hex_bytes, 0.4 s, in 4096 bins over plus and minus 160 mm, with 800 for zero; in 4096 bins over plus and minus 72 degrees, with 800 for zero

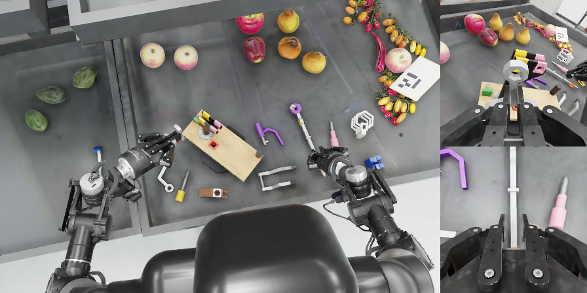R 314 1259 281, -16 86 49, 94 -2 34, 23. L -122 1066 279, 69 40 61, 72 -30 -63, 10. Camera 1314, 0 97 23, 100 0 0

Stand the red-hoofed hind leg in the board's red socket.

7FD800801802801800BE4806982AC577D87F5D8FFF
